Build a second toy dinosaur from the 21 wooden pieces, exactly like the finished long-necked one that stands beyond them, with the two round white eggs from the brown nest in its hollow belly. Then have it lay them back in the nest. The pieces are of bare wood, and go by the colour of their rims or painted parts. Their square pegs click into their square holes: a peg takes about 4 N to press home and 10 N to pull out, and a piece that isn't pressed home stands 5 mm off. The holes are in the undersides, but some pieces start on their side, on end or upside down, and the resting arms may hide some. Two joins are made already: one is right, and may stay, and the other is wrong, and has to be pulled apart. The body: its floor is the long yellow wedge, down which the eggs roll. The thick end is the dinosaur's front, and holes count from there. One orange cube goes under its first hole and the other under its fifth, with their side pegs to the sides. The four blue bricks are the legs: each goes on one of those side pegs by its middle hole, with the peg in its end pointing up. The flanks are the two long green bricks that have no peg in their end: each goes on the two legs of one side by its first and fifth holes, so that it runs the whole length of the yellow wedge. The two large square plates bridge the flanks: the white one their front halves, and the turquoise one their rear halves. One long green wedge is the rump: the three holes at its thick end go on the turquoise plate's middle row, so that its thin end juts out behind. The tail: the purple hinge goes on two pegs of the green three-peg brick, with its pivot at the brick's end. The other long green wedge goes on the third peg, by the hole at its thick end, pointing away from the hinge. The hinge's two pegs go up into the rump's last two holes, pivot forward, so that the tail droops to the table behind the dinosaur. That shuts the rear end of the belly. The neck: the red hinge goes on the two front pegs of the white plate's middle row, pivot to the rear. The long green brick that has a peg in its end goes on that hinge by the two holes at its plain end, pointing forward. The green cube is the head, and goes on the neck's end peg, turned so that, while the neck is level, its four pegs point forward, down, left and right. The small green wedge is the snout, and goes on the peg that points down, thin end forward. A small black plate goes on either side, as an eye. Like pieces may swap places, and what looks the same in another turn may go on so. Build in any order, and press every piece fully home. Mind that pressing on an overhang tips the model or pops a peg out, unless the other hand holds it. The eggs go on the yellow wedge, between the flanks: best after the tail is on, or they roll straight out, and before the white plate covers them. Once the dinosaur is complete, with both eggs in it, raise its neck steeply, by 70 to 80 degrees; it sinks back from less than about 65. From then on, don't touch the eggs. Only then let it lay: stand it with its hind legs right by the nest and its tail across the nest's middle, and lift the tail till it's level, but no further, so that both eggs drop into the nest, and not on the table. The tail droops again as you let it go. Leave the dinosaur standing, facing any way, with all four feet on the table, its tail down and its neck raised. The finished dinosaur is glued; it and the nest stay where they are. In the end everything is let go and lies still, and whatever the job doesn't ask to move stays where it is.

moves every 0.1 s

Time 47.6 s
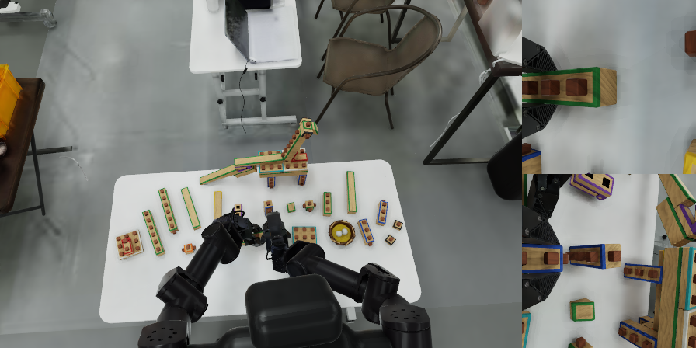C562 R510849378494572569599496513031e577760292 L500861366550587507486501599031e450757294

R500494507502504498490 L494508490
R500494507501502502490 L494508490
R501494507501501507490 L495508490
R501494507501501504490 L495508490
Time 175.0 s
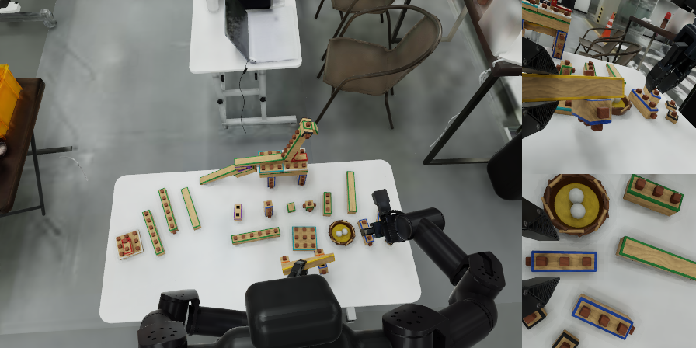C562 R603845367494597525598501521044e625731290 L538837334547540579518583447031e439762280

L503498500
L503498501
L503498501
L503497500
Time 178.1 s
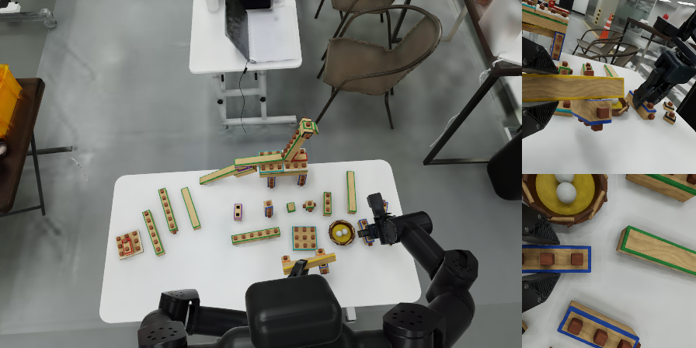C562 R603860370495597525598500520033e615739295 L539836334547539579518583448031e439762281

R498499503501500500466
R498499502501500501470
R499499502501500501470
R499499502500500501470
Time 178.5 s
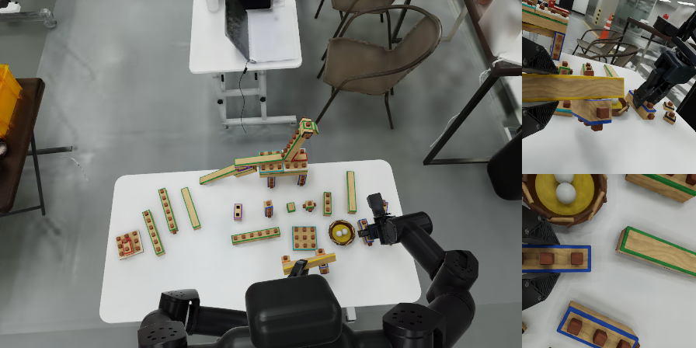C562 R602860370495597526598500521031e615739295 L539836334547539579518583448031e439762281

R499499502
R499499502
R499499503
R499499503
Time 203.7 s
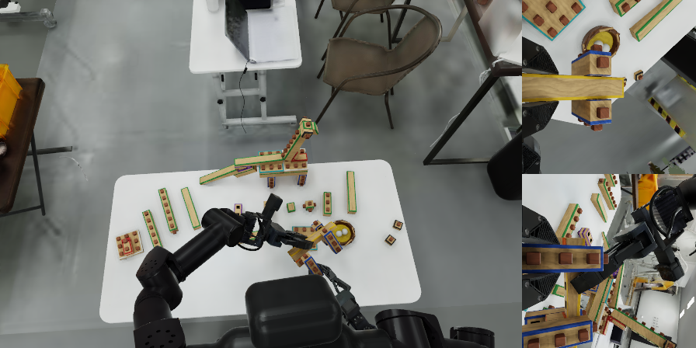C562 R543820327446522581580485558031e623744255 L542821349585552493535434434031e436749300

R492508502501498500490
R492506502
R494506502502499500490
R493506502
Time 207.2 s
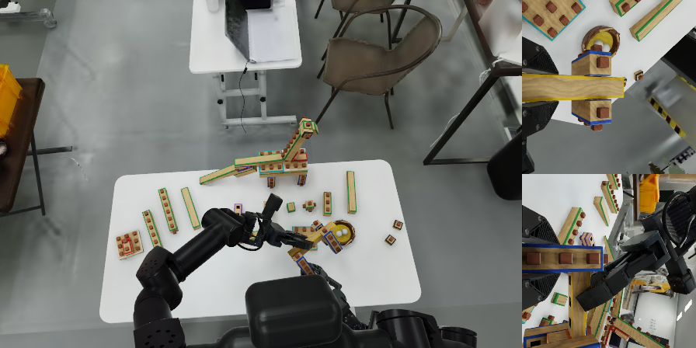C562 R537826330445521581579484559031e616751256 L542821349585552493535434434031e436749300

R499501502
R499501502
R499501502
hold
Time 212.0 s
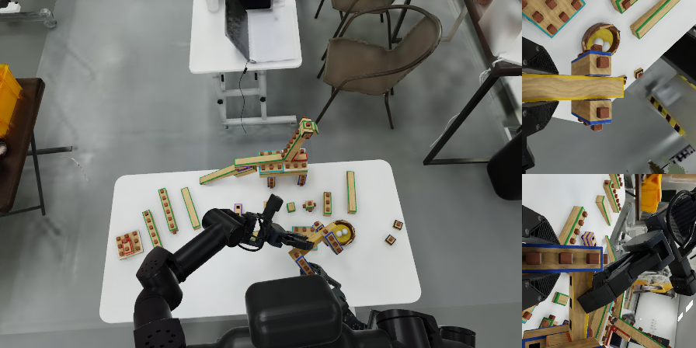C562 R537827330445521581579483558036e617751256 L542821348585552493535434434031e436749300

R508496489500500500515 L493510512
R517493477500500500507 L492517519
R519494473 L491520520
R511485488497502500511 L483511510499496503490
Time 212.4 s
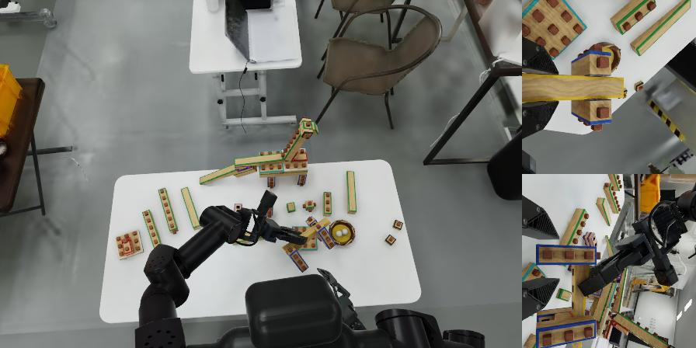C562 R542824323446522581580483558048e621747254 L537828355584553494537434434031e439748302

R505473503495503500511 L472504504498492505490
R503466509496503500509 L466501501498491505490
R501473519495504499500 L467500497498491505490
R497479528493506499500 L470496493497491505490
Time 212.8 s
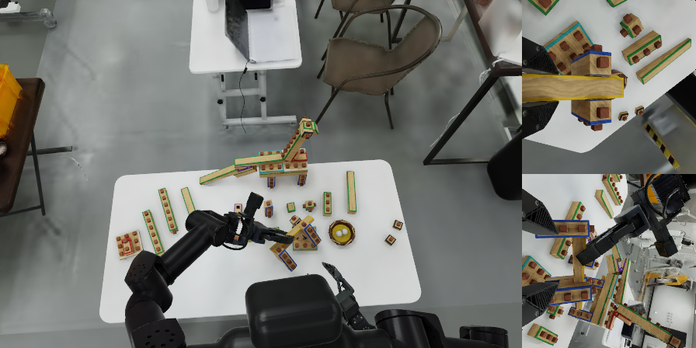C562 R543815328451530582583487554057e629738255 L524829356579561504551437442031e428748297

R493477535494506500500 L469495492497490505490
R495482524497503501500 L480496494499494503490
R495488526497504500500 L480496493498495503490
R495495532493506499500e498504505 L476495493498492504490
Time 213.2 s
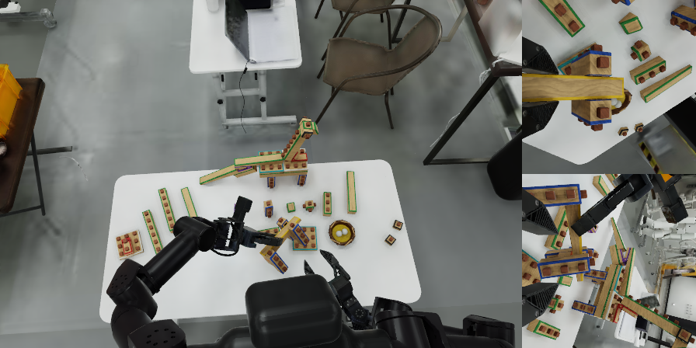C562 R542811338458538582586490549057e631735258 L514828354574566511561439450031e419748291

R491488541494506500500e495507508 L469495494498490505490
R493489528497504501500 L480498493498494503490
R493492527496504501500 L481497493498495503490
R494498533493506500500 L476495493498492505490
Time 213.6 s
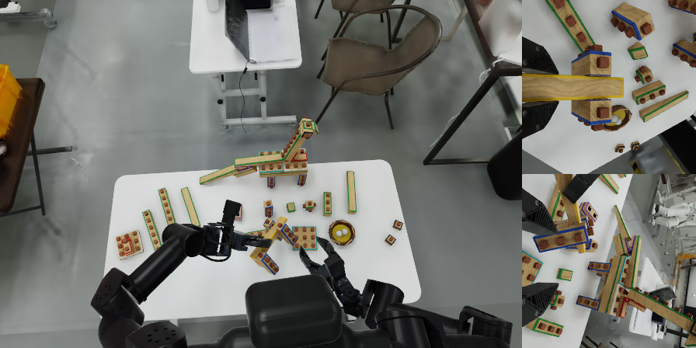C562 R539811349464547581590494544057e629738262 L504826352568571517571442459031e411746284

R492492543494507500500 L469496493498491506490e482498478
R493491531497504500500 L480497494498495503490e489500484
R492491531497504500500 L481497494498494503490
R493498534493506500500 L476495493498492505490
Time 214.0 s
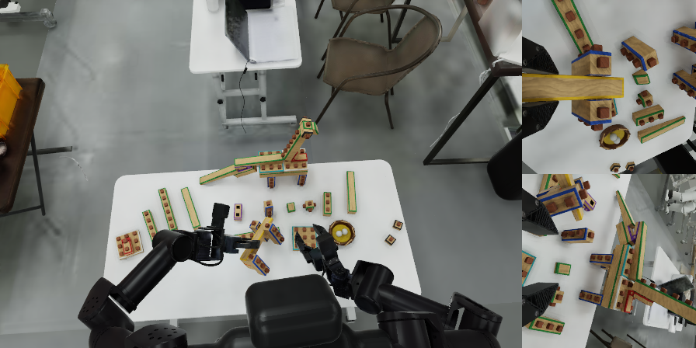C562 R537811360471555578593496538057e624742268 L493825351561576522579447468031e406745278

R491494543494507500500 L469496493498491505490
R494493532497505500500 L480497494499494503490
R493495531497505501500 L480498494499494504490
R494503534494506500500 L476496493498492505490
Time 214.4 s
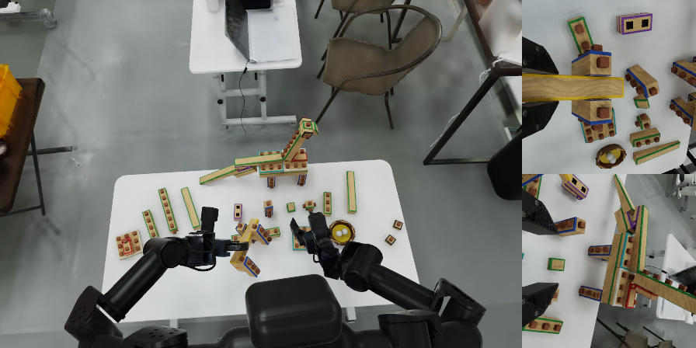C562 R535811370476561576595498532057e618747275 L485824349554580526584451477031e401743273

R492500541493507500500 L469496493498490506490
R494497530496504500500 L480497494498494503490
R488500527498504500500e474512517 L480497493498494503490
R483512526495505500500e464515520 L472496493498491505490
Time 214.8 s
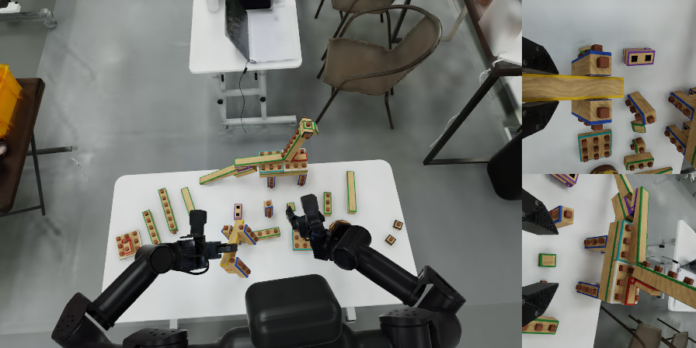C562 R532815383484568571597498524057e607752284 L472823347543585531590458490031e396739268

R478512527494505501500 L468496493498491506490
R472503515497503501500 L483498494498496503490
R464497503 L497499497
R458498494 L502499498
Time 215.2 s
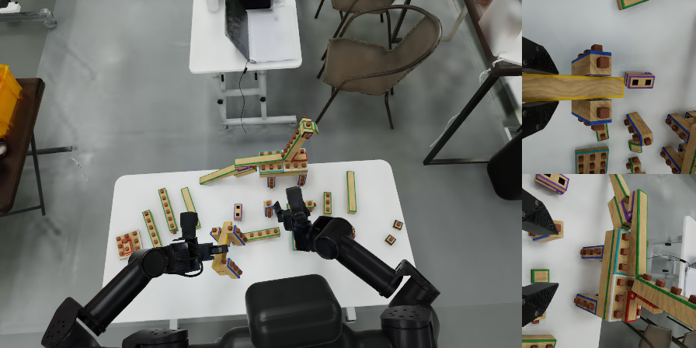C562 R521817386486571569598499520057e595756289 L465822346538587532592461496031e393736265

R472499495 L502499498
R475506497 L502499498
R475514497 L503499499
R473515494 L503499499
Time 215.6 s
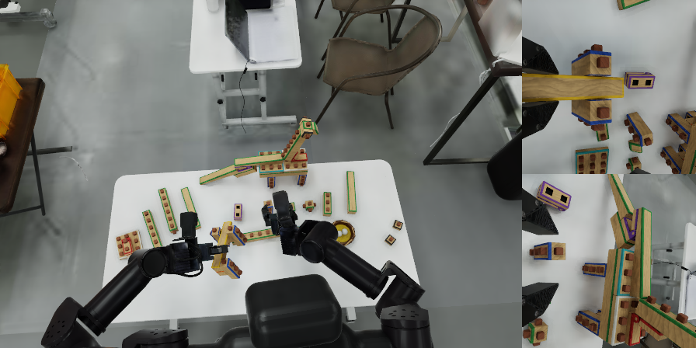C562 R512819385486571570598499520057e588759290 L465822346538587531592462496031e393735265

R484516497 L502499499
R494518499 L502499499
R498519499 L502499499
R498516499 L502499499
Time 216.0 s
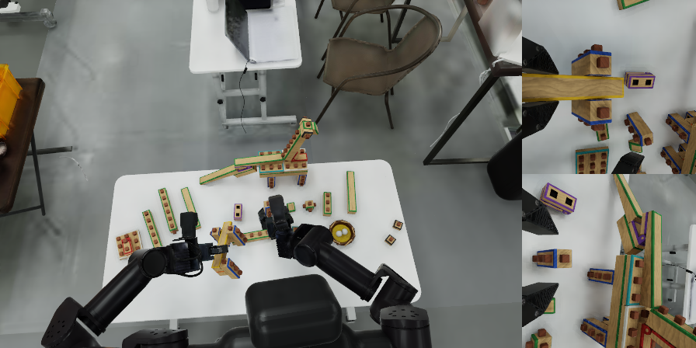C562 R509827384486571569598500520057e584760289 L465822346538587531592461496031e393736265

R497512499 L502499499
R497509499 L502500499
R497508499 L502500499
R498508499
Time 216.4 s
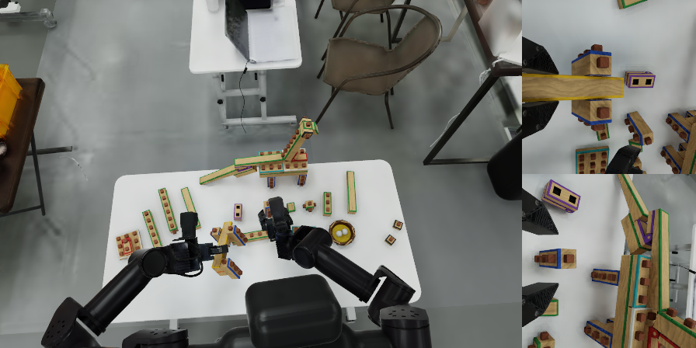C562 R509830384486571569598500520057e583760289 L466822345538587531592461496031e393736265

R498508499
R497508499
R497505499
R497502499
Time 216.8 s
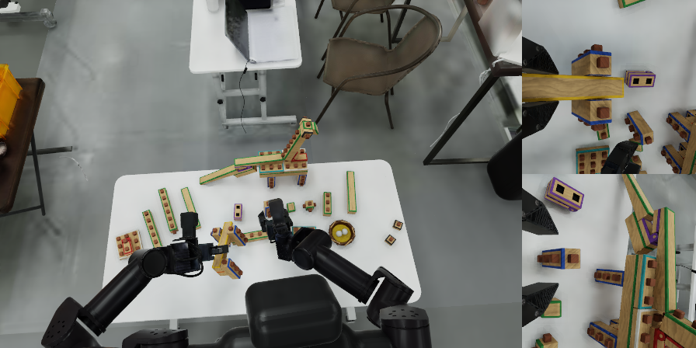C562 R509833384486571569598499520057e582761289 L466822345538587531592461496031e393736265

R497500500
R497499500
R498499500
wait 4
R497507509
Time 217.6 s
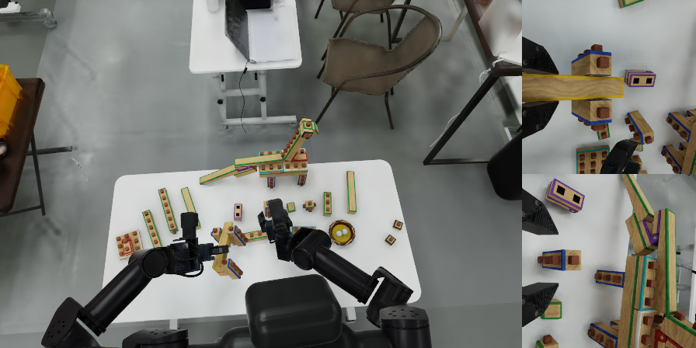C562 R508834384486571569598500520057e581761289 L466822345538587531592461496031e393736265

R497513516
R498514518
R498511515501500500500
R498508511
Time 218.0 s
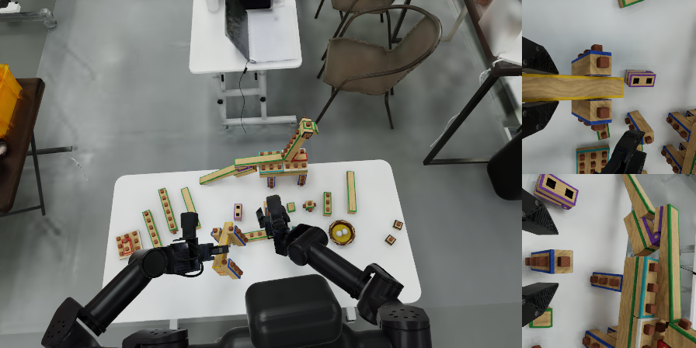C562 R507839390485570569598500521057e576760292 L466822345538587531592461496031e393736265

R500508508
R500506508
R500505507e496495509
R499504507e497495510
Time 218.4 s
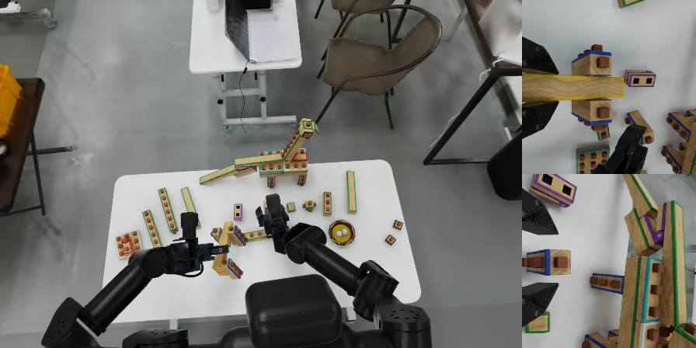C562 R506841392485570569598501521057e573759294 L466822345538587531592461496031e393736265

R500504508
R500504507
R500503505
R500501503500500500460
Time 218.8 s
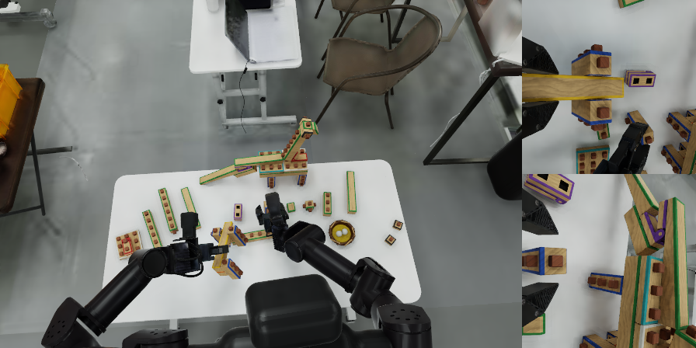C562 R506843394485570569598500521053e571758296 L466822345538587531592461496031e393736265

R500500502500500500460
R500500501500500500460
R501500501500500500469
R501500500500500500470
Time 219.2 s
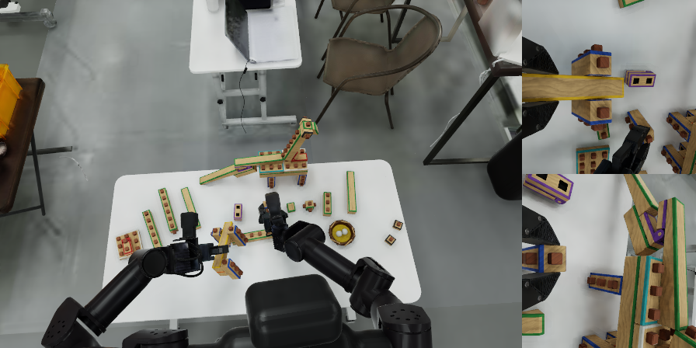C562 R506843395485570570598500521031e571758296 L466822345538587531592461496031e393736265

R501500501500500500470
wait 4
R500483495500499500490
R500467489500498500490
R499468480501496500490
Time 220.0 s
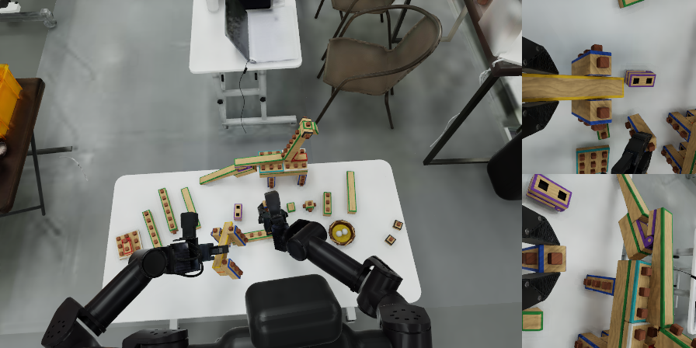C562 R505835392483570569597500523031e577758295 L466822345538587531592461496031e393736265

R500480471501494500490
R500488465500494500490
R501491463500493500490
R499492462500493500490
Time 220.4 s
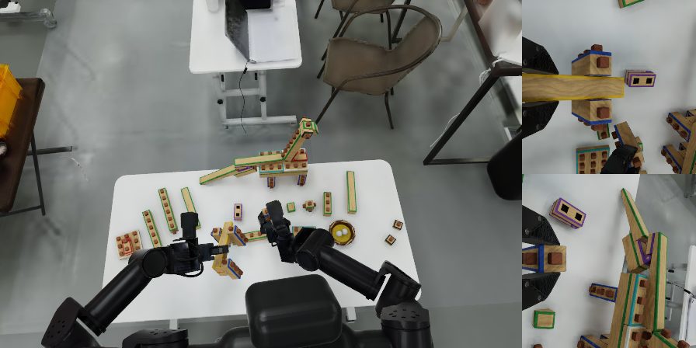C562 R505828379477569569595500532031e588758290 L466822345538587531592461496031e393736265

R500495462499493499490
R499499462499493500490
R500501462500493500490
R500504461500493500490
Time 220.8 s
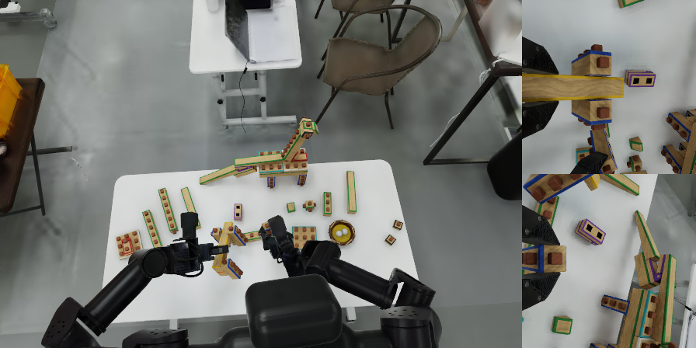C562 R505827367471569566592500540031e596758285 L466822345538587531592461496031e393736265

R498508461499493500490
R499512462499493499490
R499514463500494499490e510502480
R499516466500494500490e508502480
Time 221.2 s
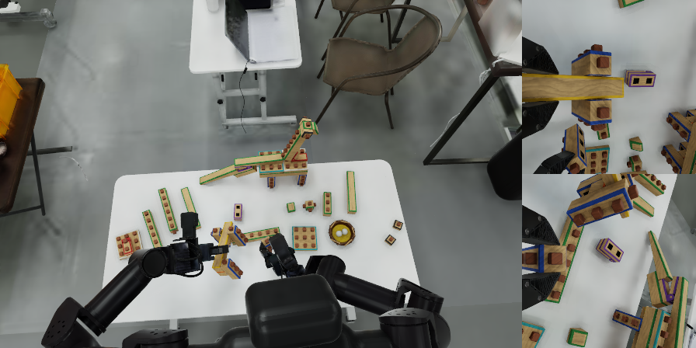C562 R504831352465569563587499550031e601757279 L466822345538587531592461496031e393736265

R499517468499495501490
R501515474499496500490
R500513479499497499490
R500513487
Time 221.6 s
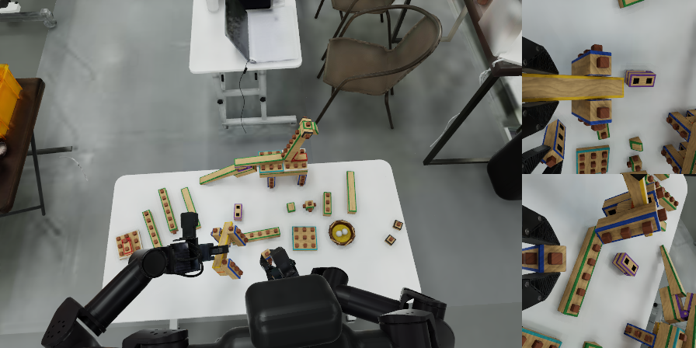C562 R504836343461569561584499554031e603758275 L466822345538587531592461496031e393736265

R500513493
R500511496500499500490
R499509496
R500508497
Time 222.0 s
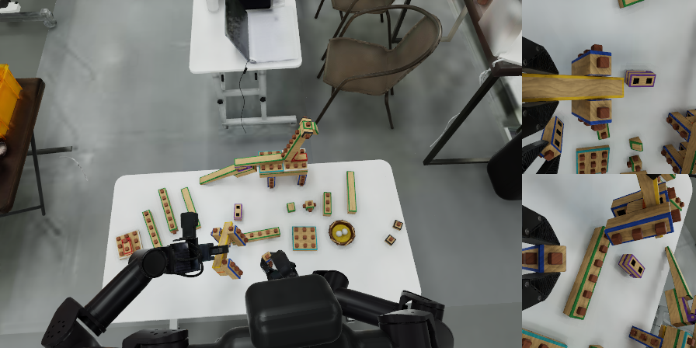C562 R504840342461569561584499555031e602758274 L466822345538587531592461496031e393736265

R499508497
R499508498
R499508498
R500504498
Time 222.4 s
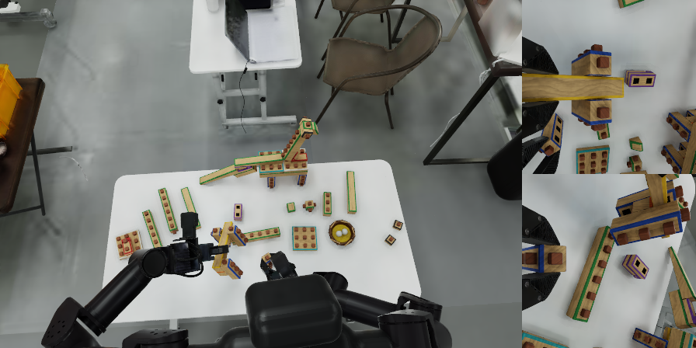C562 R504842341461569561584499555031e601759273 L466822345538587531592461496031e393736265

R500502498
R499500498
R499500498
hold
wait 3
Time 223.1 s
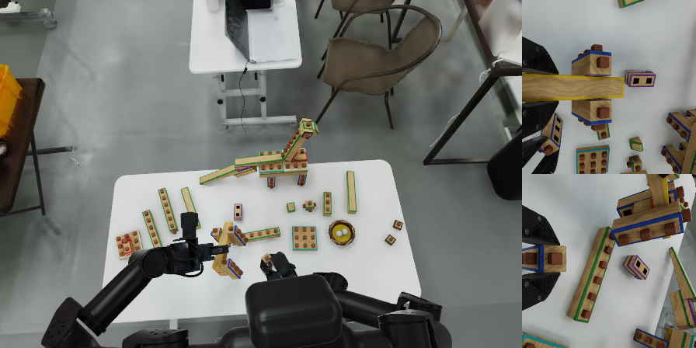C562 R504843341461569561584499555031e601759273 L466822345538587531592461496031e393736265

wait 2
R500500500500500500517
R500500500500500500517
R500500500500500500516
R500501500500500500507
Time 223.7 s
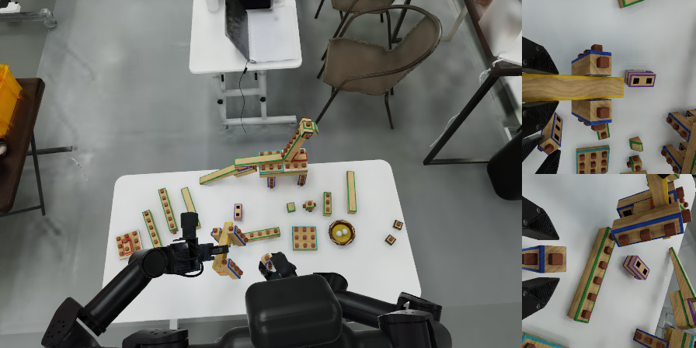C562 R504842341461569561584499555046e601759273 L466822345538587531592461496031e393736265

hold
hold
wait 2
R507488489
R514475478
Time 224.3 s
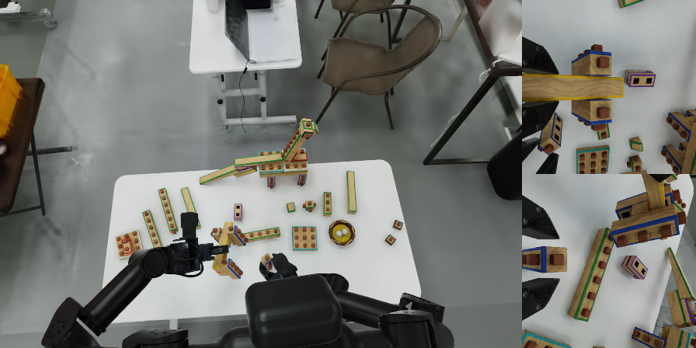C562 R505841340461569561584499555047e603759273 L466822345538587531592461496031e393736265

R515486476504500503511
R512503482508500506511
R511515481506499505509
R509515486505500503500
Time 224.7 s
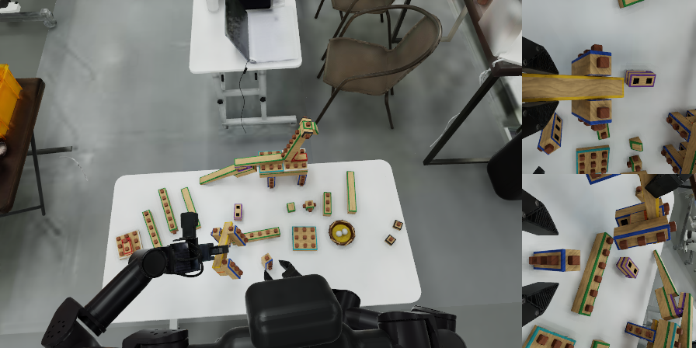C562 R509838333456559568584500555057e609756265 L466822345538587531592461496031e393736265

R505512493505500502500
R502511494503500502500
R502509496503500502500
R502508496504500503500
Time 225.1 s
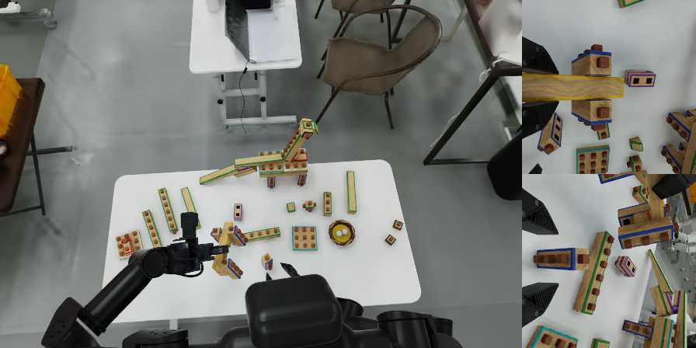C562 R510841331453553571584500555057e607758262 L466822345538587531592461496031e393736265

R502509496503500503500
R502509496502500502500
R501504498
R500502499
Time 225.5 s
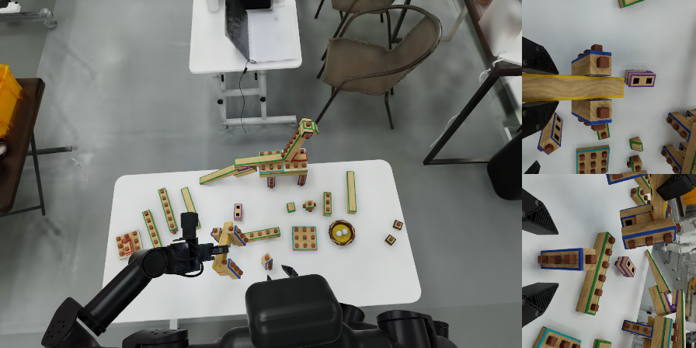C562 R511844330452549572584501555057e604759261 L466822345538587531592461496031e393736265

hold
hold
R494506509
R490511516
R489510521501500499500
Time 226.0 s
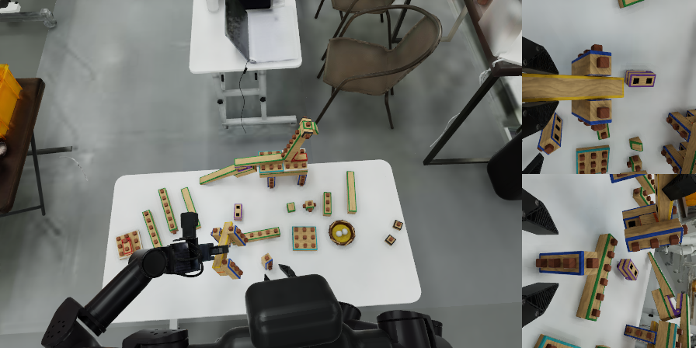C562 R508847333452550572583501556057e601761262 L466822345538587531592461496031e393736265

R492507520
R494505515
R496504513
R497504511
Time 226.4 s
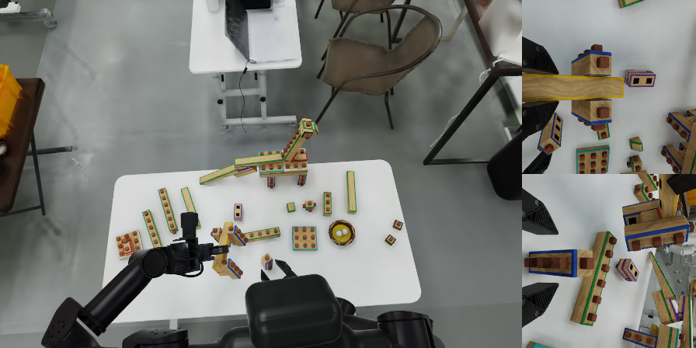C562 R505850337452550572583500556057e596763264 L466822345538587531592461496031e393736265

R497502511
R497502510
R497502510
R498502509
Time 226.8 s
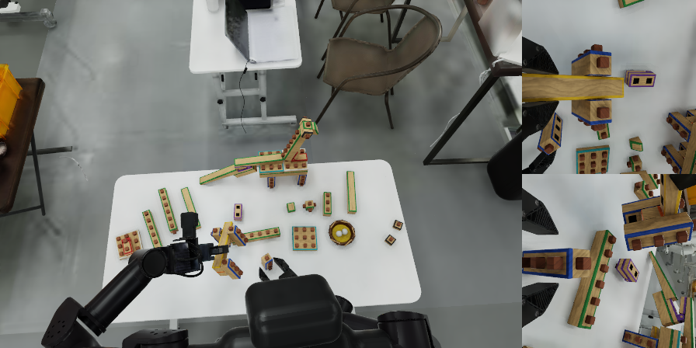C562 R504851339452550572583499556057e594764265 L466822345538587531592461496031e393736265

R498502509
R500501507500501500460
R501499505500501500460
R501498503500501500460
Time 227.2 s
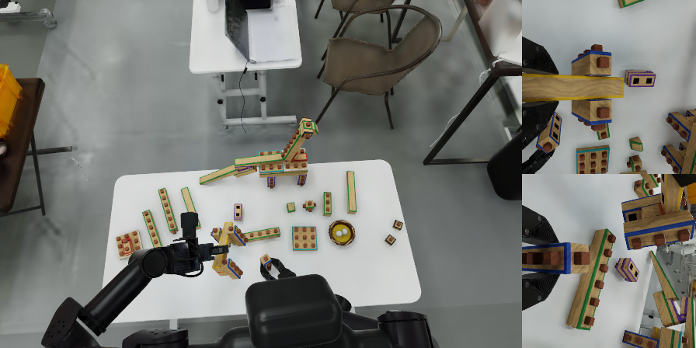C562 R503852341452550572583500556031e592764266 L466822345538587531592461496031e393736265

R501498503500501500469
R502499503500501500470
R502500503500500500470
R502499503
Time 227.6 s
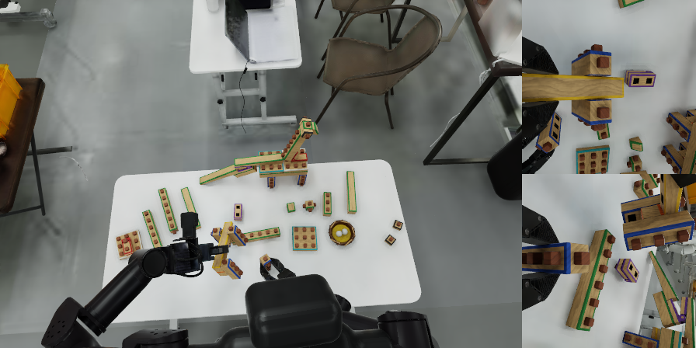C562 R503852340452550572583500556031e592764266 L466822345538587531592461496031e393736265

R502499504
R502499504
R502499503
R502499503
R502499503
R502499503
R502499503
R501499503
R501499502
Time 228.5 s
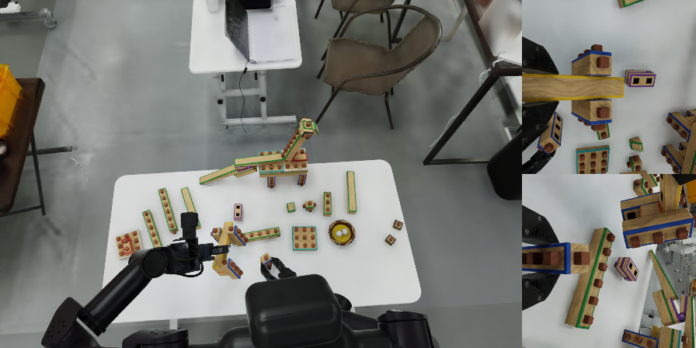C562 R503851341452550572583500555031e593764266 L466822345538587531592461496031e393736265

hold
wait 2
L507496501498494499490
L514492502495487497490
L522488502494485495490
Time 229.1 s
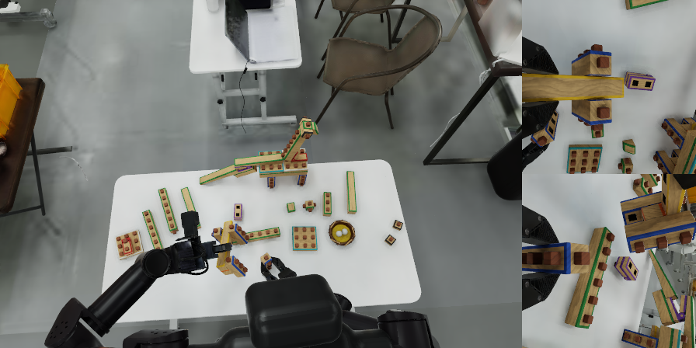C562 R504851341452550572583500555031e593764266 L468821346536588532591460506031e394737264

L522488502493484495490
L523487502493484495490
L523487502493483495490
L524487502493483495490
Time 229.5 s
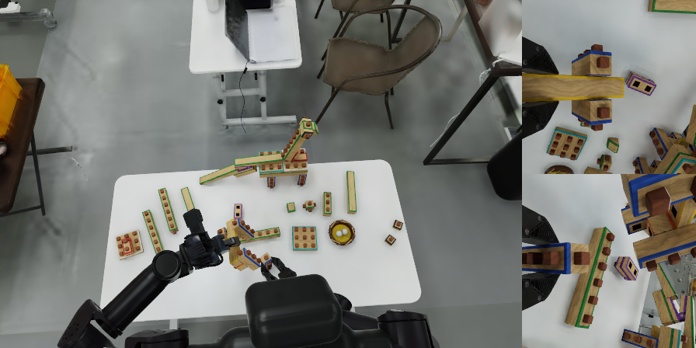C562 R504851341452550572583500555031e593764266 L477816347533589531583456536031e400745264

L525487501493484495490
R503486500502502497490 L524487501494485495490
R507471500504504495490 L523488502494485495490
R503474497503503497490 L516492501496490496490
